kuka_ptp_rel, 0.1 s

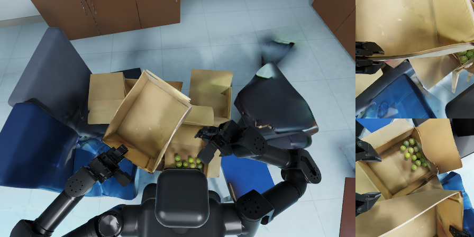R joints -58 -61 45 -145 -1 24 86, 330 -105 476, 20 38 -90, 55 72 42, 57. L joints 80 63 69 -154 -28 -5 -54, 313 282 378, 57 -23 -79, -50 67 -55, 13. Camera 23 6 1370, 43 0 -90, -1 -100 0

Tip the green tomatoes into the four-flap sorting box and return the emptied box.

R: PTP_REL {A1 -0.10, A2 -0.04, A3 0.18, A4 0.03, A5 -0.14, A6 -0.09, A7 -0.17}
L: PTP_REL {A1 0.62, A2 -3.77, A3 0.45, A4 0.43, A5 -0.33, A6 -2.65, A7 1.38}
L: GRIP(0.0)
